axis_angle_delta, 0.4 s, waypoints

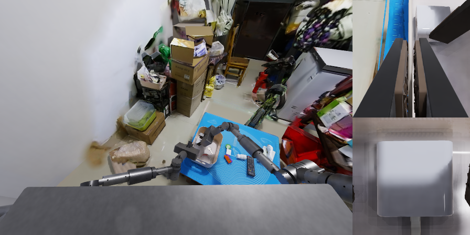R 593 -194 47, 18 37 -91, 90 -44 -1, 61. L 520 -112 107, 67 -38 -64, -45 -89 7, 2. Base. Camera 84 1 912, 66 0 -75, -1 -100 -1

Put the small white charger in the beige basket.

right position: -1.8 -5.5 8.0; rotation: -0.17 0.26 -0.95 15.8; gripper: 6.7
left position: 0.0 0.0 0.0; rotation: 0.14 -0.01 0.99 0.1; gripper: 0.0
base: 0.0 0.0 0.0
